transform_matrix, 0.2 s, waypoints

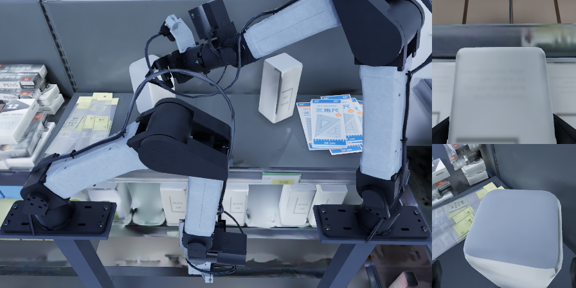R 320 126 162, 39 78 -48, 85 -51 -14, 98. L 101 29 -175, 71 -2 -70, 1 100 -2, 67. Camera -353 -9 581, 71 1 -70, 2 -100 0
right matrix: 0.354 0.851 0.389 0.320 0.357 -0.507 0.784 0.126 0.864 -0.139 -0.483 0.162; gripper: 0.098
left matrix: -0.702 0.010 0.712 0.101 -0.004 1.000 -0.019 0.029 -0.712 -0.016 -0.702 -0.175; gripper: 0.067

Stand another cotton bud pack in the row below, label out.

right matrix: 0.354 0.822 0.445 0.327 0.345 -0.557 0.755 0.138 0.869 -0.113 -0.481 0.156
left matrix: -0.706 0.019 0.708 0.114 -0.008 0.999 -0.035 0.024 -0.708 -0.030 -0.705 -0.179; gripper: 0.047
